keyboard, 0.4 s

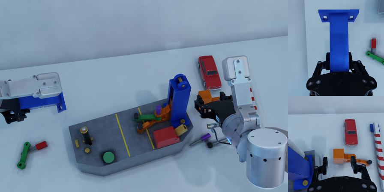R 161 626 398, -14 56 82, 98 -1 18, 50. L -279 606 376, 7 88 48, 26 45 -86, 34. Camera 731, 0 84 55, 100 0 0

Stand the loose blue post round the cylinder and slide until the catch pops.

R> x1 L> d5 r7 s5 i1 e16 j4 x34
